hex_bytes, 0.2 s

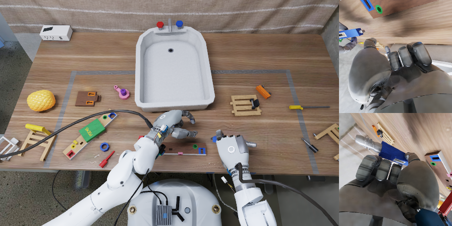R 186 761 273, 23 81 55, 6 55 -83, 13, tips -43 -153 229, -47 -179 233, -20 -142 134, 1 -143 131, 21 -149 123. L 81 756 324, 63 78 -3, -15 16 98, 34, tips -67 144 220, -66 187 220, -32 149 122, -11 151 120, 9 156 112. Camera 845, -1 89 46, 100 1 0

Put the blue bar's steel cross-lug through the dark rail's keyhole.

7C57FE7DC8AC85264DFFF8008008008008008008008008008008008008008008008098028018008008009E0800800800800800800800800800800800800800800800
